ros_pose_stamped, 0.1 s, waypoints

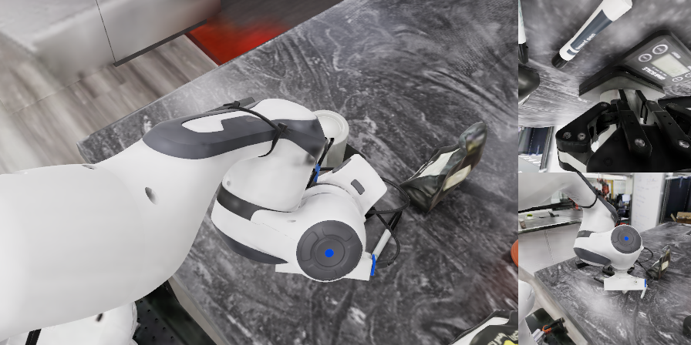R 449 -72 57, 55 46 -70, -64 76 0, 18. Camera 45 -351 779, 39 42 -82, 72 -69 0
pose: {position: {x: 0.4489, y: -0.0725, z: 0.0570}, orientation: {x: -0.317, y: 0.865, z: 0.132, w: 0.366}}
gripper: {position: 0.0182}

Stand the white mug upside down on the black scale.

pose: {position: {x: 0.4480, y: -0.0724, z: 0.0550}, orientation: {x: -0.317, y: 0.866, z: 0.133, w: 0.363}}
gripper: {position: 0.0001}
